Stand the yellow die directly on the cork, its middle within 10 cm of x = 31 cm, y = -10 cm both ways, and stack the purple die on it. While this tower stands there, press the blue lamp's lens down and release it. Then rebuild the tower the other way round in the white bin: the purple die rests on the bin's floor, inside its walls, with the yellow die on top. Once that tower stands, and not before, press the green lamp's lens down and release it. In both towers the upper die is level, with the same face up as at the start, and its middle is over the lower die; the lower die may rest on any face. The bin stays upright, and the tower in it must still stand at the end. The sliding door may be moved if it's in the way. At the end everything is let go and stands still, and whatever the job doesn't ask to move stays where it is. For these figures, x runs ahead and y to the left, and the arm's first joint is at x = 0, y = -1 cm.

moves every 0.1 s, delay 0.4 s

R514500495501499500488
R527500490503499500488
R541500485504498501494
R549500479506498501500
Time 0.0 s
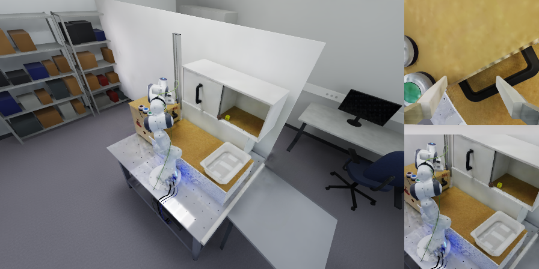C541 R415753627485598511594511533080e437702501

R551500476507497501500
R535501479506498501500
R534502479506498501500
R535503480507498501500
R542503479507497501500
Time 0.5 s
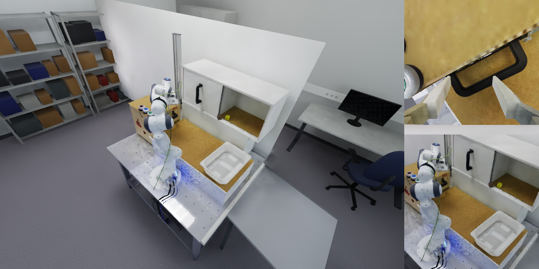C541 R426753626484598513593511535068e437702498

R536503482507498501500
R537503482507498501500
R538503482507498501500
R542503480508497501500
R534502483507498501500
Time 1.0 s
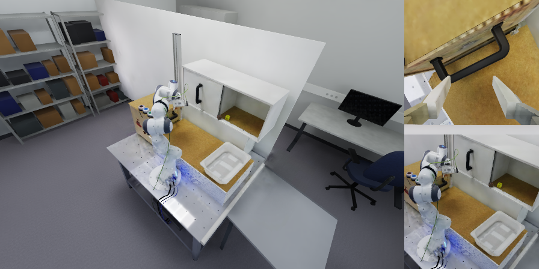C541 R440752620483597517592510537068e437703491

R535502483507498501500
R537502482508498501500
R542502481508497502500
R534503483507498501500
R535502483507498501500
